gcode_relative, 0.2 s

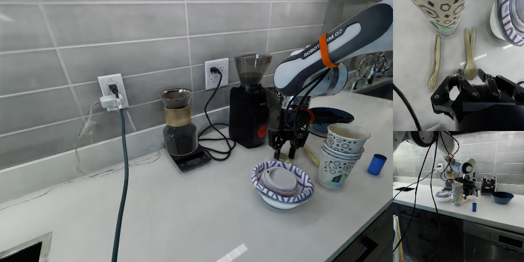R 644 137 15, -20 10 -97, -22 97 14, 55. Camera 85 400 429, 88 6 -47, 4 -100 -6

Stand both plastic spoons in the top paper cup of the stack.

G91 G1 X1.0 Y1.0 Z0.2 A0.2 B-0.4 C0.0 S50.3
